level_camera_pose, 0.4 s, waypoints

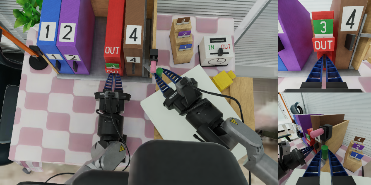R 67 928 299, -63 21 75, 77 0 64, 20. L -86 1029 333, 6 0 100, 100 0 -6, 8. Camera 1106, 0 97 25, 100 0 0
R517732325437521575577500564020 L478757333506500600600500494008

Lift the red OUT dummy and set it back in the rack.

R517732325438521575577500564008 L466757334505500600600500495000
